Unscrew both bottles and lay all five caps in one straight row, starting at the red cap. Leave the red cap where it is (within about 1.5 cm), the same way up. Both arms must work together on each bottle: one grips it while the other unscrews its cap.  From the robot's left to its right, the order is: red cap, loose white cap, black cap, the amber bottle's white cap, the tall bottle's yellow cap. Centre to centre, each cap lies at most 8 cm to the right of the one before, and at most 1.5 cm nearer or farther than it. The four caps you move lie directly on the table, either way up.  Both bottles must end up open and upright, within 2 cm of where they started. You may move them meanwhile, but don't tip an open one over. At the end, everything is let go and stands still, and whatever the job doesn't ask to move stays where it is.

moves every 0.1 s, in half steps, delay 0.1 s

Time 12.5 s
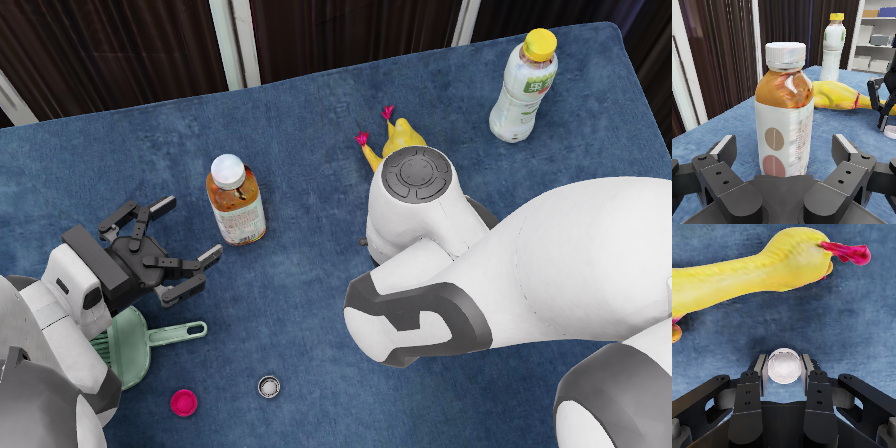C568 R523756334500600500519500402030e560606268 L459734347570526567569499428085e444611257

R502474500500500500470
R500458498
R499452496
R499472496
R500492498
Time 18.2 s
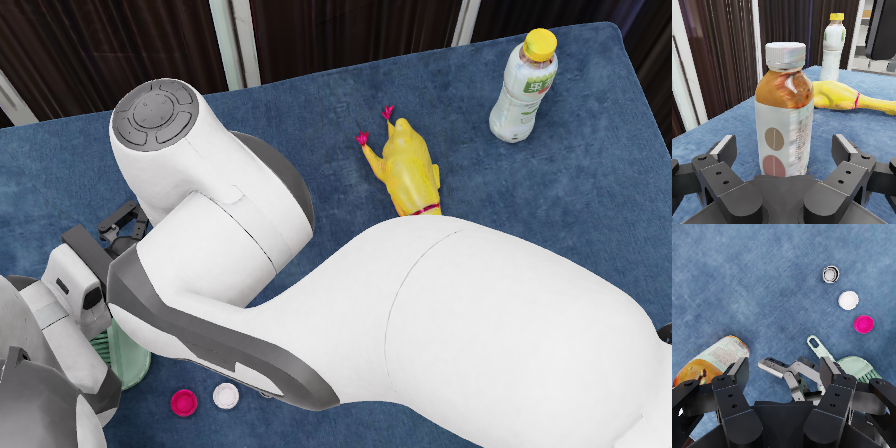C568 R469713330500600500453500412064e547602254 L459734347570526567569499428085e444611257

R502468558498512500500
R501476562498512500500
R501482562498512500500
R500490537498508500500
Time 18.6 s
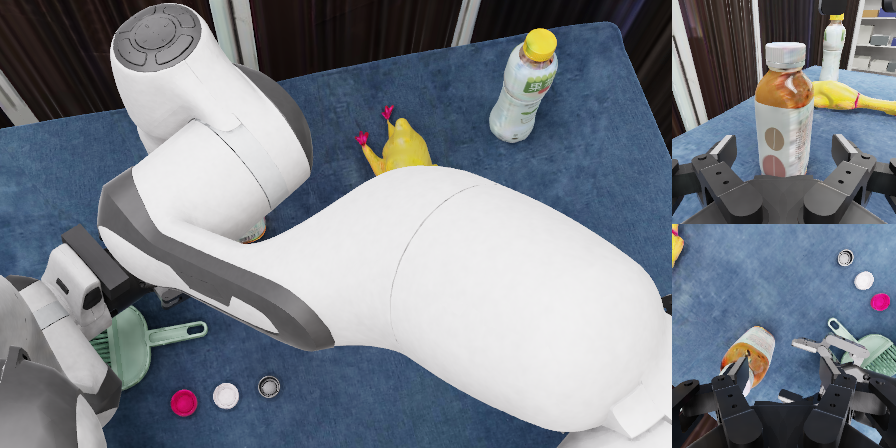C568 R470707343500600500444500417064e546604258 L459734347570526567569499428085e444611257

R500496529498506500500
R499496531500506500500
R502496539500506500500
R500500527
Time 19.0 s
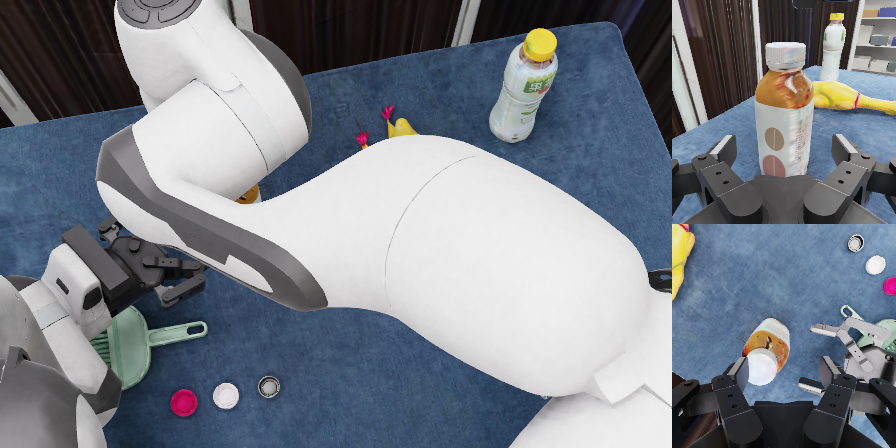C568 R470707351500600501440500420064e545607262 L459734347570526567569499428085e444611257

R499500516498504500500
R499498516
R502498519498502500500
R500500516498502500500
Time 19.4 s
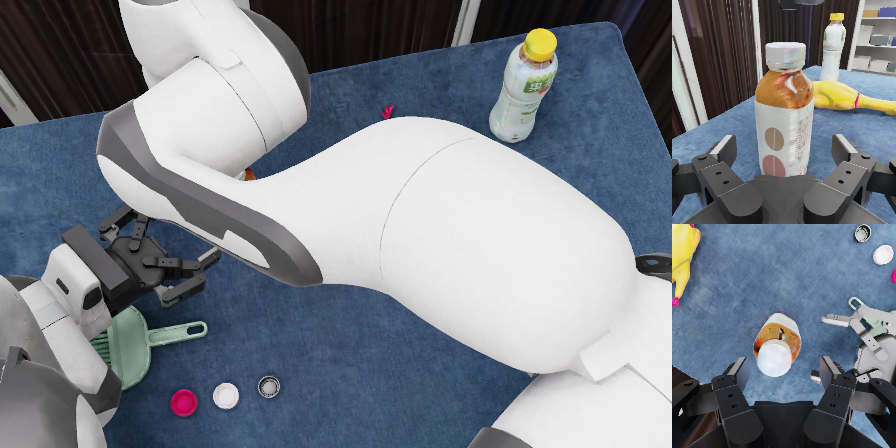C568 R470707354500600500438500421064e544609265 L459734347570526567569499428085e444611257

R499500512
R499498512500502500500
R501500513
R500500508
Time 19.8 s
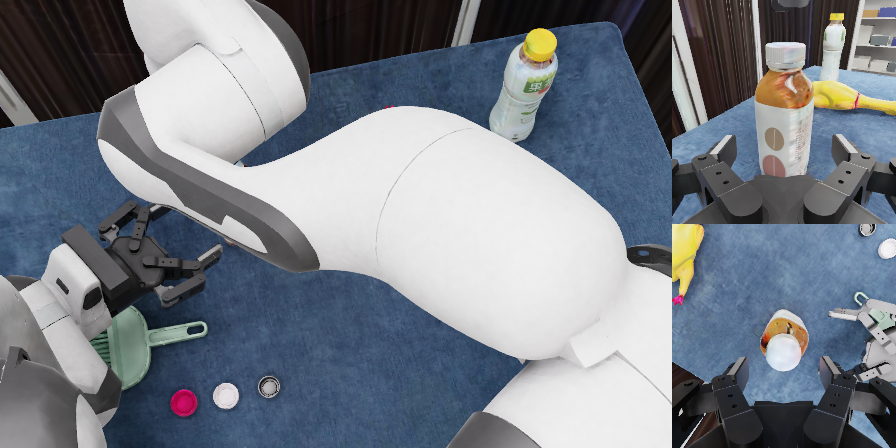C568 R470707357500600500437500422064e543611267 L459734347570526567569499428085e444611257

hold
hold
hold
hold
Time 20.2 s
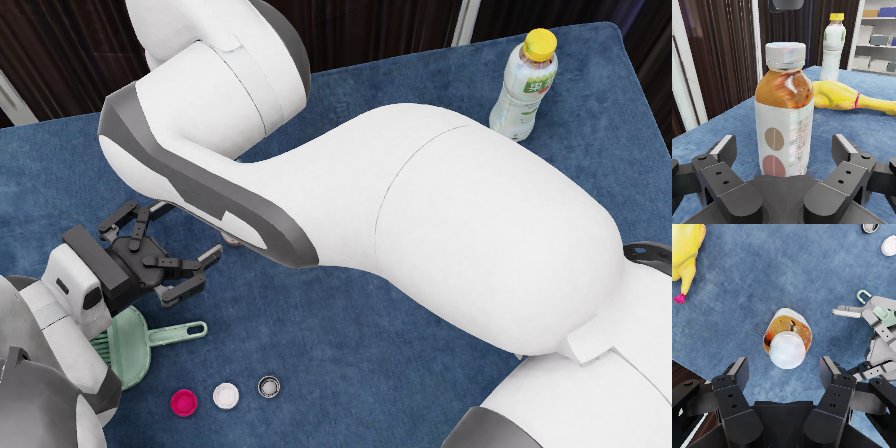C568 R470707358500600500437500422064e543611267 L459734347570526567569499428085e444611257

hold
hold
hold
R500510498 L517508516
R501520494 L534514534
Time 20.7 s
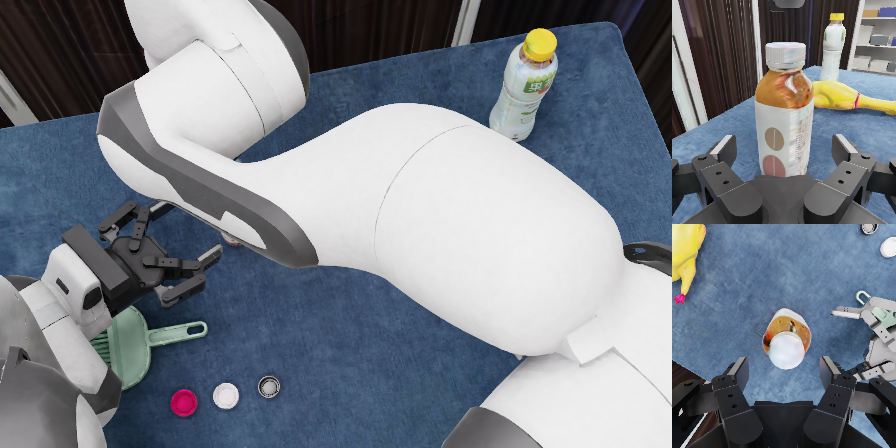C568 R470707357500600500437500422064e543612268 L460733348570526567569500428085e445612258

R501530494 L549522548
R501530496 L547522549
R500524498 L534516540
R500520500 L527514535
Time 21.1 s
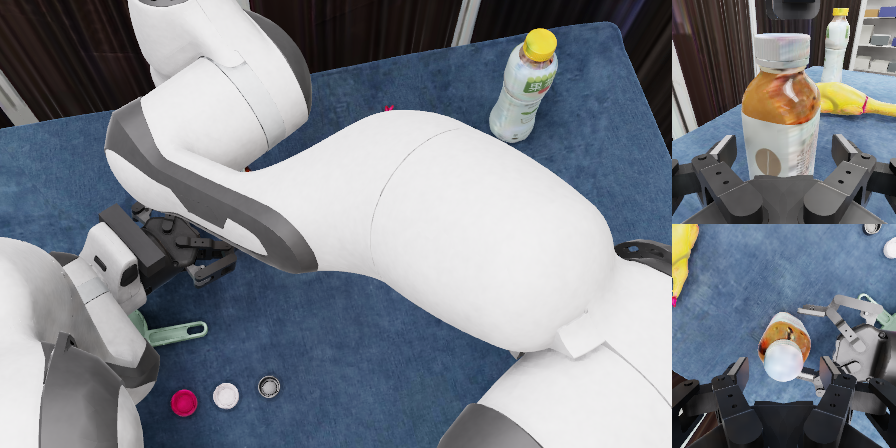C568 R471713356500600499437500422064e543612268 L470737357570526567569500428085e448616262

R500518502 L516510520500500500460
R500520502 L507506508500500500460
R500514502500502500460 L498502502500500500460
R502508502500502500460 L498500500500500500460
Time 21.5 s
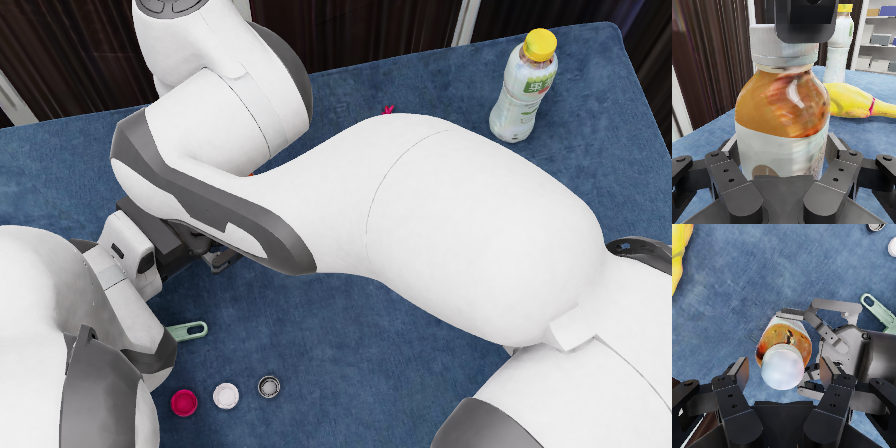C568 R471717356500600499437499422061e542613269 L472738359570526567569500428066e449618263

R502500502502502500460 L500500500500500500460
R500500500502500500460 L500500500500500500460
R500500500500500500460 L498500502500500500460
R502502500500500500462 L498500502
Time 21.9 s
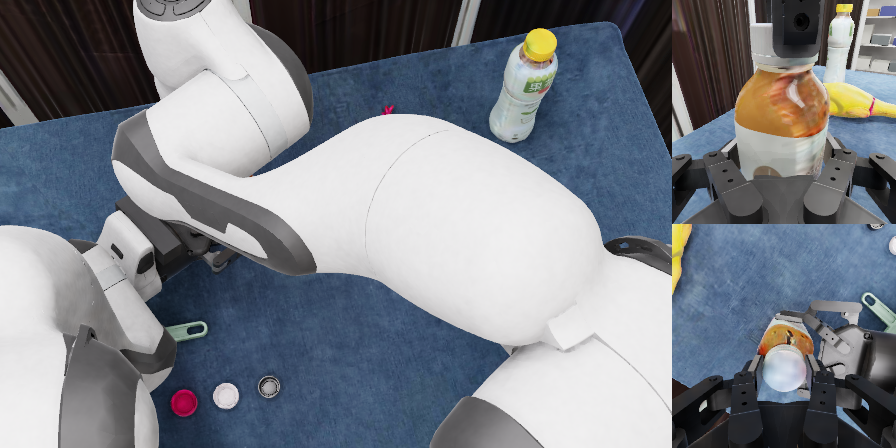C568 R471716356500600500437500422038e542613269 L472738359570526567569500428064e449618263

R502500500500458500463
R500500500500414500463
R502500500500404500490
R502500500500404500490
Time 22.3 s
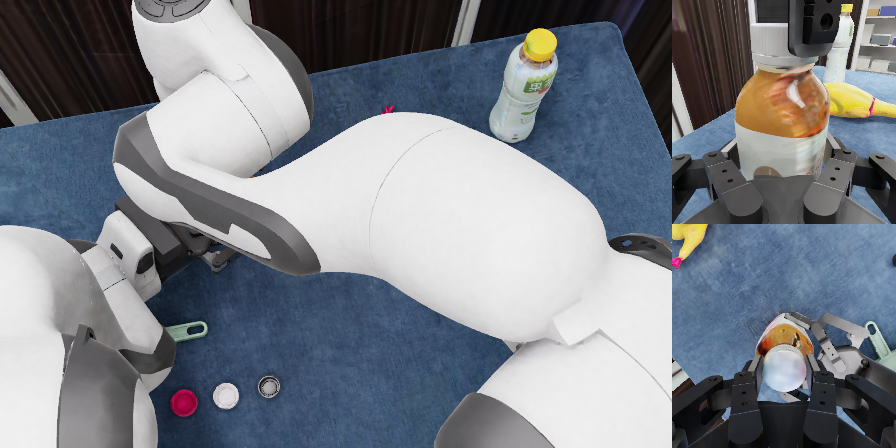C568 R471716356500600500483500401038e543613270 L472738359570526566569500427064e449618263

R502500498500404500490
R500500498498404500490
R502500498498404500490
R503500497498404500490
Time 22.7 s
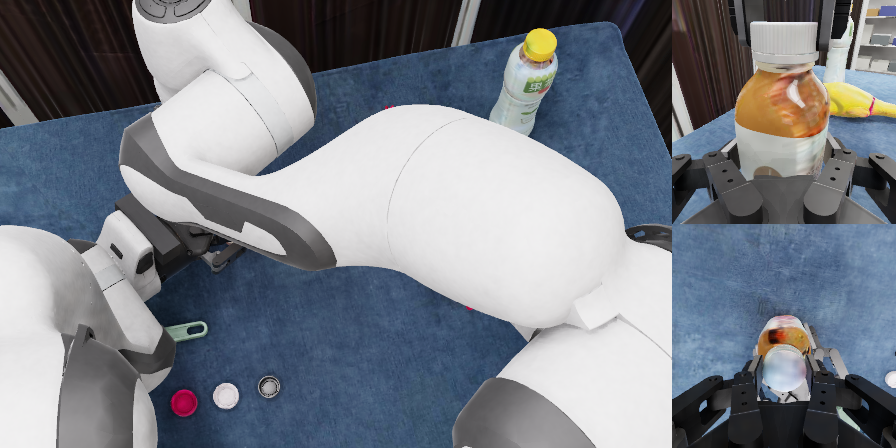C568 R470716357500600500555500417038e546613272 L472738359570526566569500427064e449618263

R503486497498438500490
R503474497498470500490
R503478495498486498490
R503482495
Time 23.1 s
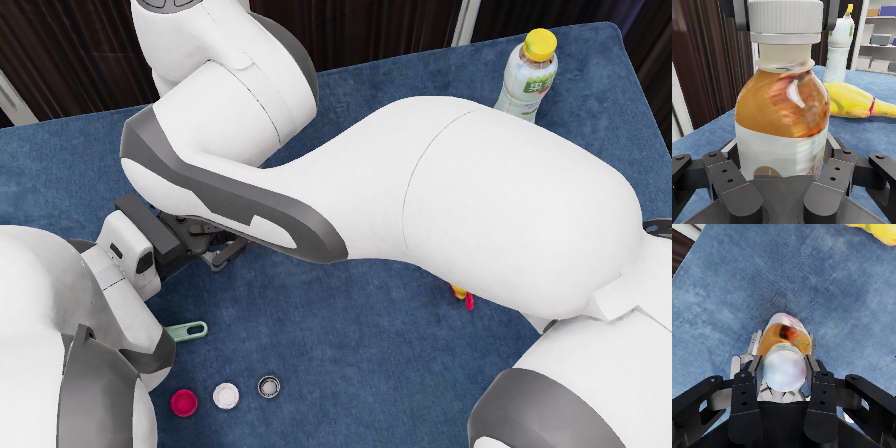C568 R470712357500600500579501438038e547613272 L472738359570526566569500427064e449618263

R503488495
R501486496
R500484498 L505500497
R498482498500498502490 L505500495
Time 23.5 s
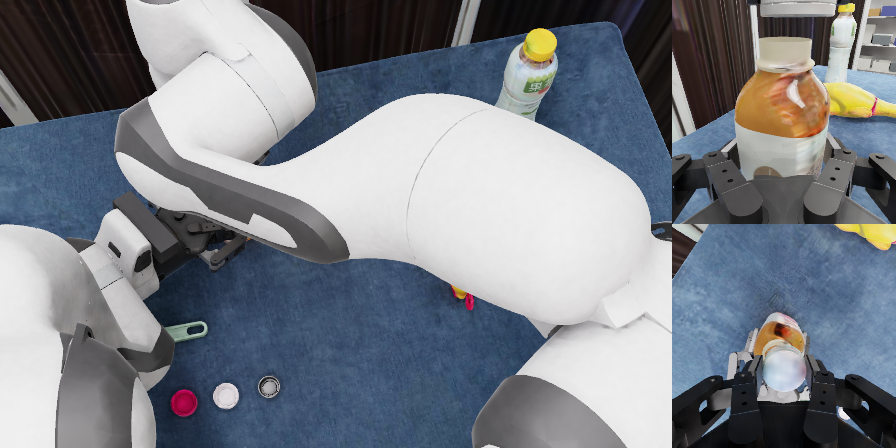C568 R471710356501600500579500438038e548612271 L471738360570526567569500428064e448618263

R500482498 L505500497
R500484498 L503500497
R500492498
hold
